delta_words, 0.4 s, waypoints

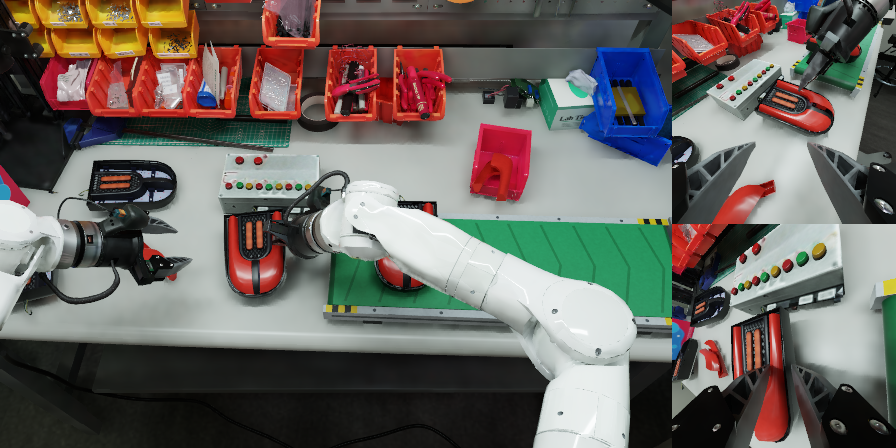R -132 906 566, -54 76 37, 83 56 4, 24. L -305 846 528, 62 69 38, 48 6 -88, 59. Camera 965, -3 83 56, 100 4 0

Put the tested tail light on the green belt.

R right 8 up 77 tipaway 1 tipleft 1 close 11 L left 28 down 5 away 34 cw 2 tipleft 17 open 1
